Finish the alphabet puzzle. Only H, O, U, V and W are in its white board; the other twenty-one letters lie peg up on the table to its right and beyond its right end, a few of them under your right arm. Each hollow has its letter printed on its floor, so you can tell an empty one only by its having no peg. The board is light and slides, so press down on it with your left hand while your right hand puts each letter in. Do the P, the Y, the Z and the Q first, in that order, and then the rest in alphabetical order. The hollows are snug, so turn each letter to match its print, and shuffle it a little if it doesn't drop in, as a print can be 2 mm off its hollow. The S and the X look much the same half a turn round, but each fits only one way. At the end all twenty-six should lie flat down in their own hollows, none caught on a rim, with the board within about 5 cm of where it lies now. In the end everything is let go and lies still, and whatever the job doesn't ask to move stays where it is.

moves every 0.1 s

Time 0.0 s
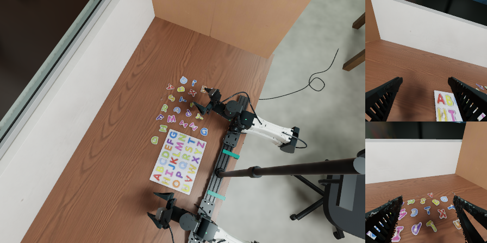C574 R524728354420505560560500580093 L470734226407516533529477593093

R499501499496499493460 L501501506497506500460
R497503498492498486460 L503502511495513500460
R496498498490497483460 L505504516493519500460
R494490497490496485477 L508504522491523501460
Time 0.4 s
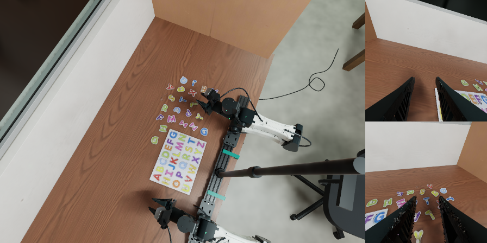C574 R524733353422526557558495581037 L470736227410520539535480592033

R494490497489496485488 L511504526491526502460
R493491496489496484500 L512504525491527503477
R493491496489496485500 L514504523491527503500
R492491497489496485500 L516506523491528503500
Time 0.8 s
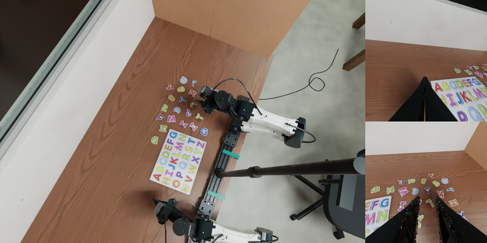C574 R523734352430551549554493584030 L472740232420526555553486584000

R493491498489496485500 L517506522491528504500
R492491498489496484500 L518505521491528505500
R492491497489496485500 L519505519492528506500
R491492498489495485500 L519504517492528507500
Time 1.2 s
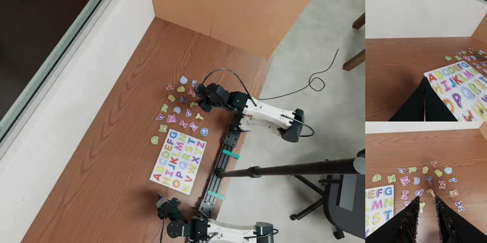C574 R522734351443573538550494586030 L476746236436533569571490570000

R491492498490495484500 L520504516492528508500
R490492498490495484500 L520504515492528509500
R490492498490495484500 L519502513493527511500
R490493498490494485500 L518501511494527512500
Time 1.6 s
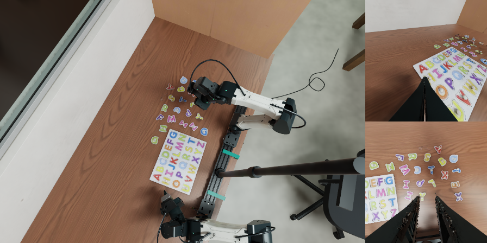C574 R522735350463589525546494589030 L484754239456541580585491552000

R490494498490494485500 L518503509494527512500
R490493498490494485500 L517504508494527513500
R490494499490495485500 L514504507495525515500
R490495499491495487500 L511503505496523516500
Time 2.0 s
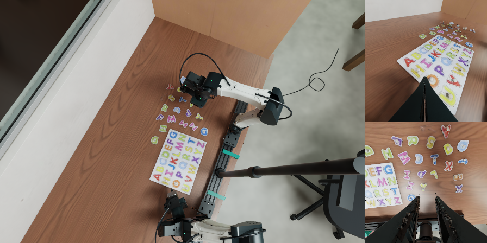C574 R521735349484598512542496591030 L492761241477548585595492531000

R491496499493495491500 L507502504497519515500
R492496499495496493500 L503500503498516514500
R493495499496496495500 L501498502499513512500
R493496500496497496500 L500497502500511511500
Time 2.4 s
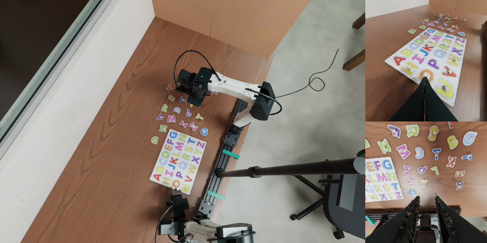C574 R520735349494600506540497592030 L496765241487551585599497517000

R494496500496497497500 L498497502500509510500
R494497499496497497500 L498497502501508508500
R494497499497497497500 L498497502501507507500
R494497499497497497500 L498498502500507506500
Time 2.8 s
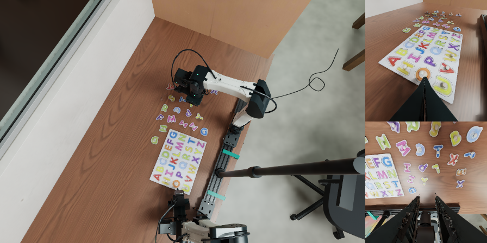C574 R519735349499600502539498592030 L498767241491551585599500510000

R495497499497497498500 L496496502501506506500
R495497500498497499500 L494495501501504505500
R495496500 L493494501501503506500
R495496500 L492493501501502505500
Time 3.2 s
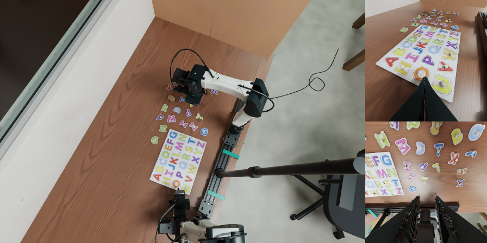C574 R519735349502600501538498592030 L499768241493552585600501507000

R496497499 L492493501501502505500
R496497499 L492493501501502504500
R497498499 L494494501501501503500
R497499499 L497497501
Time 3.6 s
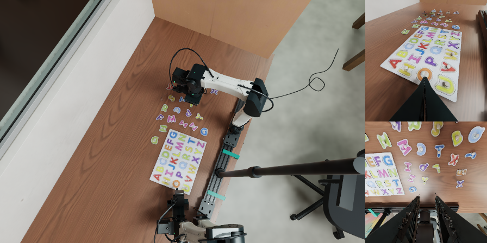C574 R518735349501600501537499593030 L497767241493552585600504506000

L499498501
L499498501
L499498501
L499498501
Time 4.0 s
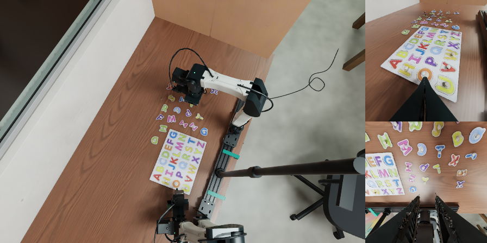C574 R518735349501600500537499593030 L497767241493551586600505506000

hold
hold
hold
hold
R490504504500492501507 L500502500
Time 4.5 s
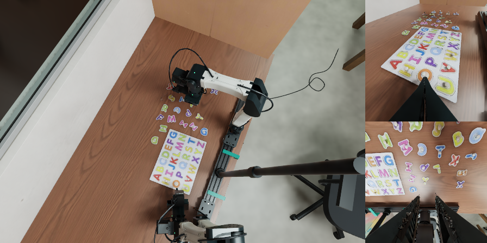C574 R518735349501600500536499593032 L497766241493551586600505506000

R480507508500484501507 L500504500
R482514507501477501500 L501505499
R487519504502473503500 L502507499
R495521501502471503500 L502507499
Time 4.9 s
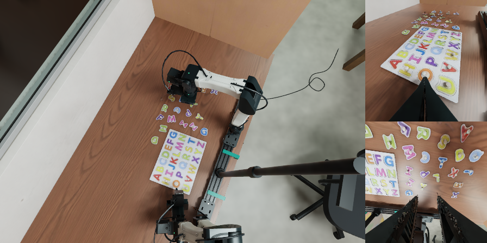C574 R511738351498600501516499599037 L496767241493551586600504506000

R502526498501470500500 L503508499
R504525497502470500500 L504508499
R503525497502470500500 L505509499
R503523498502470500500 L506510498
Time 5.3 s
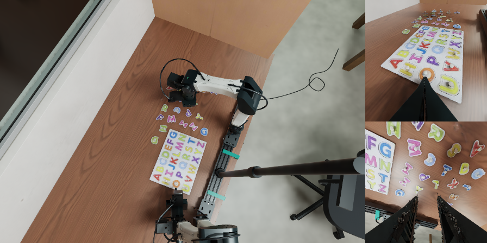C574 R510746350496600501487498599037 L495768241493551586600505506000

R503522499503470500500 L507510498
R504523498503470500500 L507510498500501498500
R504523498503470500500 L507510498
R505523499504470500500 L507510498
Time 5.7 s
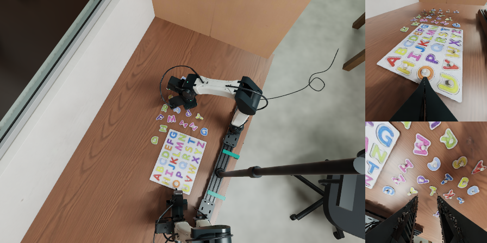C574 R509752350492600502459495591037 L496771241494551586600503505000

R504523499504470500500 L504509498
R505523498504470499500 L505509499
R505523498505470499500 L506509499
R505524498505470498500 L510509499500500496500
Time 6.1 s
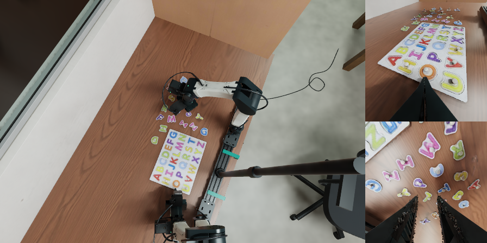C574 R508758350489599503434490575037 L495772241494551586600505504000

R506525499505470497500 L513509499500500494500
R506526499505471497500 L514509499500500493500
R507527499505471497500 L514508499500500494500
R509526498504471495500 L513508499500500493500
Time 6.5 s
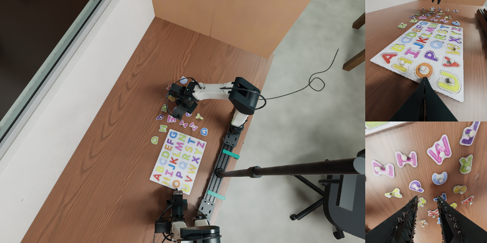C574 R506764349487599503416487553037 L497774241497551586600500504000

R511526497503471493500 L513507499500500493500
R512525497503473492500 L513507499500500494500
R512523497502476493500 L511506499500499495500
R512519498502480493500 L511505499500499496500
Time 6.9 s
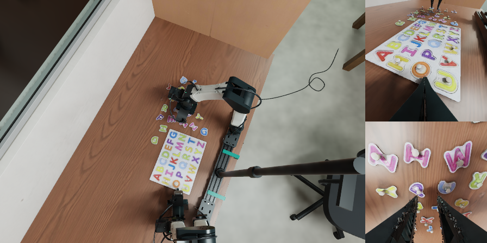C574 R507770348491600501405491529037 L498775241499550586600495504000

R511514499502486495500 L510504500500499496500
R511513499501492495500 L511504500500500496500
R512513500501496495500 L512505500500500495500
R512515499500498495500 L512505500500500495500
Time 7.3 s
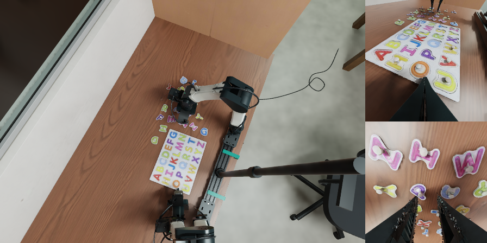C574 R508773347494600500402494521037 L499775241500550586600494504000

R512515499500499494500 L512505500500499495500
R512514499500499495500 L511504499500499495500
R511511500501500496500 L511504499499500495500
R510508500501500497500 L511504499499500496500
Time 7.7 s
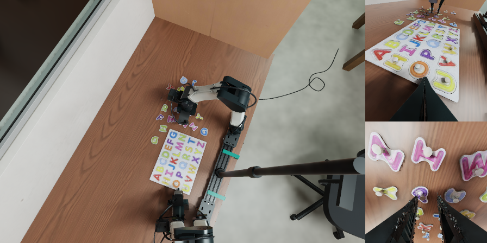C574 R509775347497600499402497520037 L499775241500550587600493504000

R509507501501500497500 L509504499499500497500
R509507500501500497500 L509504499499500497500
R509507501 L509504499499500497500
R509506501 L508504499
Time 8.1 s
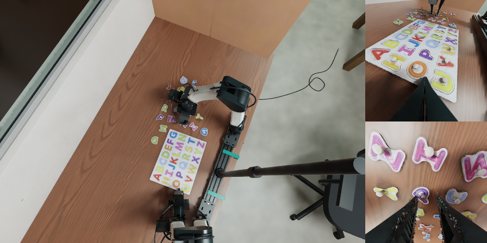C574 R510775347497600499402498520037 L500775241501549587599491504000

R507505501 L506504499
R505503501 L504504499
R503502501 L502504498
L502504498
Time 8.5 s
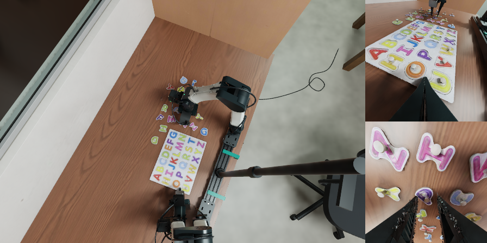C574 R511776347499600500402499520037 L501775241501549587599490504000

L501504498
L501504498
L501504498
R500500500500500500463 L501505498497500500500
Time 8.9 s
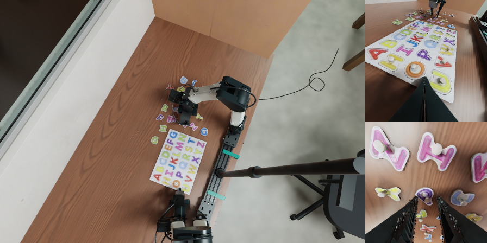C574 R511777347499600500402499520025 L501775241501548588599490504000

R500500500500500500463 L501506496495500499500
R500500500500500500487 L502508495494499498500
R500499500500500501493 L501510494493499498500
R494485502502502506493 L502511493492499498500
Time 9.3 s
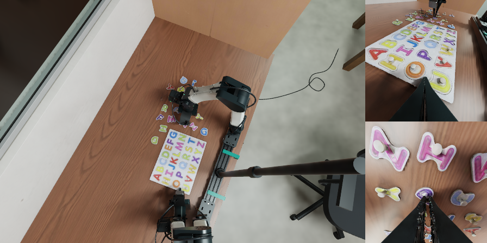C574 R511777347499600500402499520008 L501775241501548588599490504000

R488471504504504511493 L503513492491499497500
R486468504505505512493 L503513492490499497500
R486468500504512513493 L503513492490499497500
R489473495501519511493 L503513493490499497500
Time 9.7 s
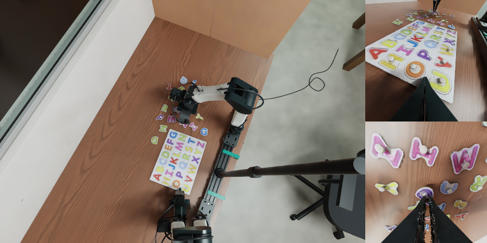C574 R508769348489599504404488524008 L501775241501548588599489505000

R489476483499524509493 L502513492490500498500
R490479473496528508493 L502513492490500498500
R492484466494530506493 L502513492490500498500
R494487465493532504493 L502513492490500498500
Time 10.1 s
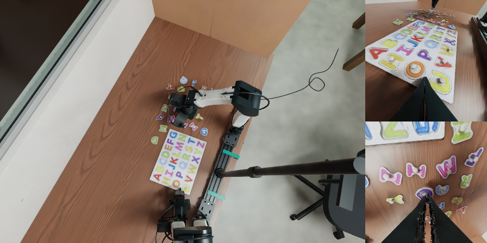C574 R505765340484599505412483544008 L501775241501548588599489505000

R495490465493533503493 L502513492490500498500
R494490465493533503493 L502513492490500498500
R493490465493534504493 L502513492490500498500
R492490465493534504493 L502513492490500498500
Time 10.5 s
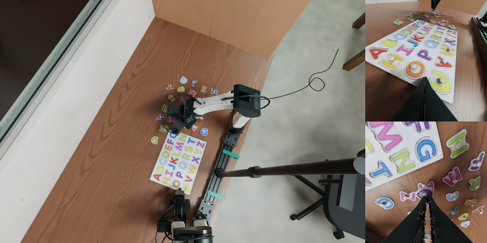C574 R505765327485599503427487567008 L501775241501548588599489505000

R492490465493534503493 L502513492490500498500
R492490465493534502493 L502513492490500498500
R490490465493534502493 L502513492490500498500
R488491465493534502493 L502513492490500498500
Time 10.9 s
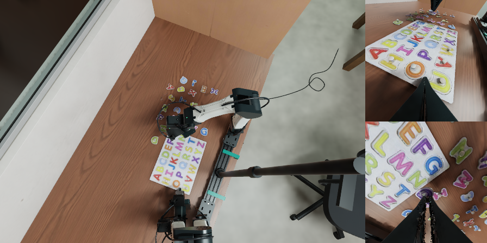C574 R504765316486599501448491585008 L501775241501548588599489505000

R490493465492534501493 L502513492490500498500
R490493464492534501493 L502513492490500498500
R490492463493534500493 L502513492490500498500
R490492462493534500493 L502513492490500498500
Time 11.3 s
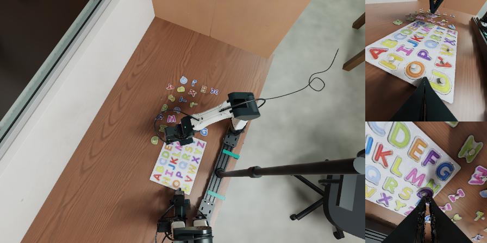C574 R503765305487599500473496596008 L501775241501548588599489505000

R490493463493534500493 L502513492490500498500
R491493463493534499493 L502513492490500498500
R492493462493534499493 L502513492490500498500
R491493461493534499493 L502513492490500498500
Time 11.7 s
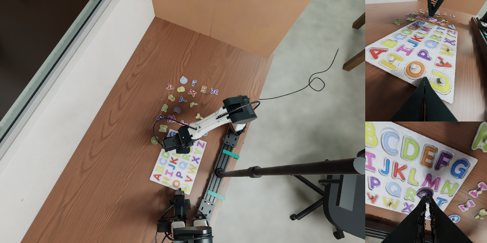C574 R502765294488599500502500600008 L501775241501548588599489505000

R492493461493533498493 L502513492490500498500
R492493461493533498493 L502513492490500498500
R493493461494533498493 L502513492490500498500
R493493460494533498493 L502513492490500498500
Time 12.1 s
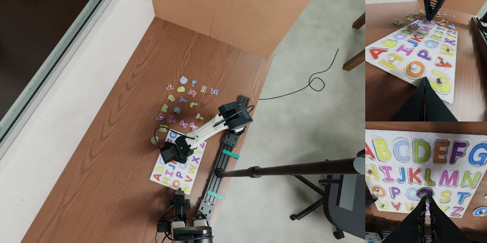C574 R501765282491600499529503596008 L501775241501548588599489505000

R493493460494533498493 L502513492490500498500
R493493461494533498493 L502513492490500498500
R494496461495533498493 L502513492490500498500
R495499461495533497493 L502513492490500498500
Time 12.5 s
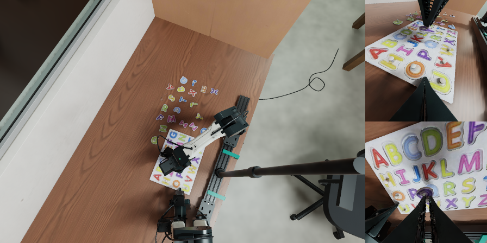C574 R499765271493600498555506583008 L501775241501548588599489505000

R496499472496525498493 L502513492490500498500
R497501476498523497493 L502513492490500498500
R497502478499521497493 L502513492490500498500
R497504476499519497493 L502513492490500498500
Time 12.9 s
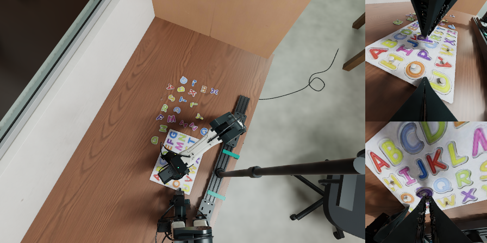C574 R499768264496600499571504571008 L501775241501548588599489505000

R499502481499516497493 L502513492490500498500
R499502485499514498493 L502513492490500498500
R499502488499513498493 L502513492490500498500
R499503489500512498493 L502513492490500498500
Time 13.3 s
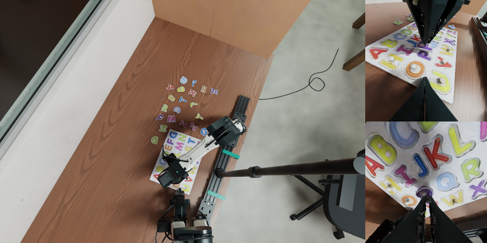C574 R499771262499600501579501562008 L501775241501548588599489505000

R499503490500511498493 L502513492490500498500
R500503490500511498493 L502513492490500498500
R500503491500510498493 L502513492490500498500
R500501491500509498493 L502513492490500498500
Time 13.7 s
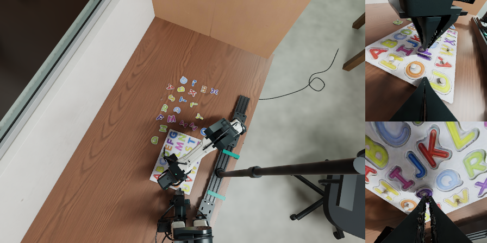C574 R500774261501600502584498555008 L501775241501548588599489505000

R499498492499506499493 L502513492490500498500
R498496492499504500493 L502513492490500498500
R498495492498503500493 L502513492490500498500
R498495492 L502513492490500498500
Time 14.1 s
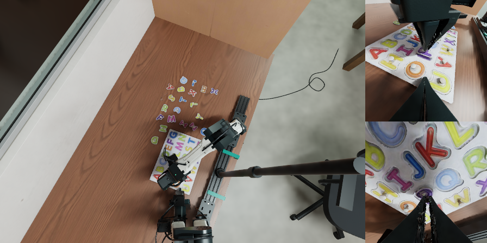C574 R500774261502600503585497552008 L501775241501548588599489505000

R498495492 L502513492490500498500
R499496494 L502513492490500498500
R500498496 L502513492490500498500
L502513492490500498500
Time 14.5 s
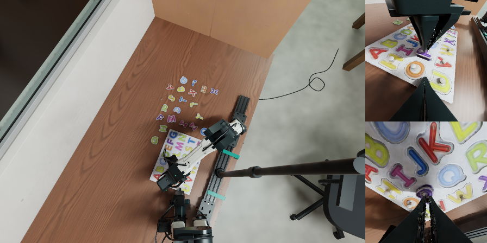C574 R500773259502600501586498551008 L501775241501548588599489505000

L502513492490500498500
L502513492490500498500
L502513492490500498500
R500502500 L502513492490500498500
R501504501501499499493 L502513492490500498500
R502507502 L502513492490500498500
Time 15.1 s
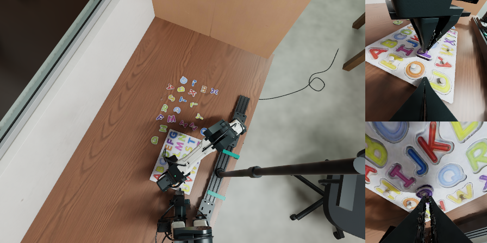C574 R500774259503600501586497550008 L501775241501548588599489505000

R502509502502499498493 L502513492490500498500
R503509502 L502513492490500498500
R502508502 L502513492490500498500
R501503501 L502513492490500498500
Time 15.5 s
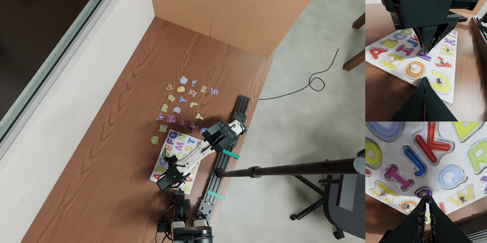C574 R500775259504600502586495550008 L501775241501548588599489505000

R501501501 L502513492490500498500
L502513492490500498500
L502513492490500498500
L502513492490500498500
L502513492490500498500
L502513492490500498500
L502513492490500498500
L502513492490500498500
L502513492490500498500
R496503498499499502493 L502513492490500498500
R492504496499499503493 L502513492490500498500
R494504497 L502513492490500498500
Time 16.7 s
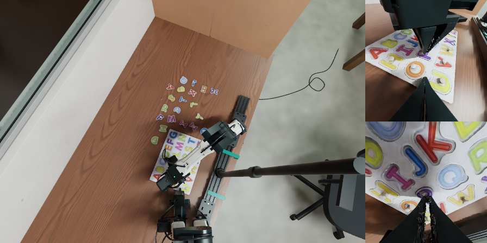C574 R500775259504600502586495551008 L501775241501548588599489505000

R492505496499499503493 L502513492490500498500
R491504496499499504493 L502513492490500498500
R494504497499499503493 L502513492490500498500
R497505499500499501493 L502513492490500498500
R499506500500500500493 L502513492490500498500
R500503501 L502513492490500498500
R502500502501500499493 L502513492490500498500
R502500502 L502513492490500498500
L502513492490500498500
L502513492490500498500
L502513492490500498500
L502513492490500498500
L502513492490500498500
L502513492490500498500
L502513492490500498500
R500500500500500500520 L502514492490500498500
R499499500500500500520 L502515491489500498500
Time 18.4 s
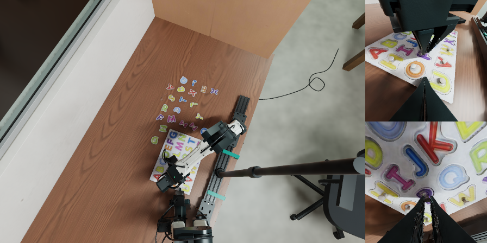C574 R500776259504600503586495551019 L501775241501548588599489505000

R497484498498497503514 L503516491488500497500
R493468495495495507500 L503517490488500497500
R490460493493494509500 L503517490488499496500
R490453496493490510511 L503518489487499496500
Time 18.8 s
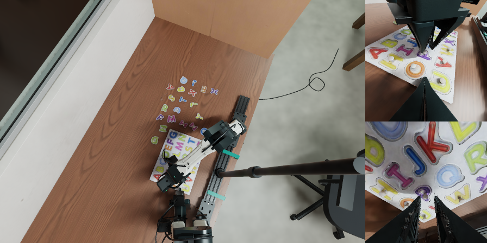C574 R500772259503600503584496554029 L501775241500548588599489505000

R492452501494488509511 L503519489486500496500
R497459513495485508505 L503519489486500496500
R499466523495485508500 L503519489486500497500
R505474535497485507500 L503519488486500497500
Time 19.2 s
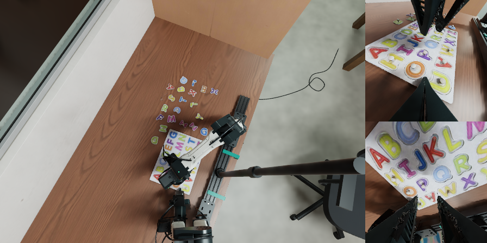C574 R502763263499600500576501565037 L501775241500548588599488506000

R507482543498486506500 L503519488486500497500
R506487539498488507500 L503519488486500497500
R506489539498488507500 L503519489486500497500
R507490541499488507500 L503519489486500497500
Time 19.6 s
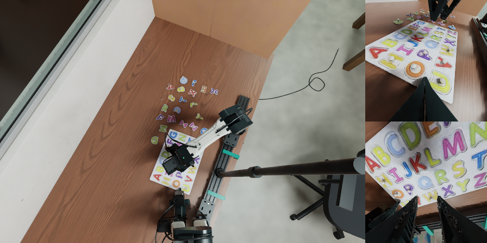C574 R506761275497600499568503573037 L501775241500548588599488506000

R506490539499489507500 L503519489486500497500
R506493539499488508500 L503519488486500497500
R506496540500487508500 L503519488486500498500
R507497540500488507500 L503519488486500498500
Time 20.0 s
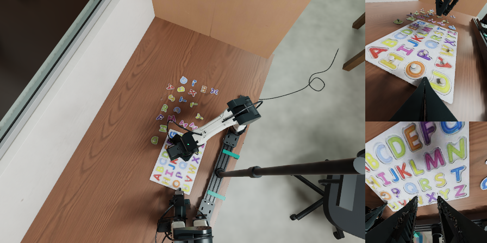C574 R509761288495600498561505579037 L501775241500548588599488506000

R507498540501488508500 L503519489486501498500
R507499542501487508500 L503519489486501498500
R507499540502488508500 L503519489486500498500
R507500541503487508500 L503519488486500498500
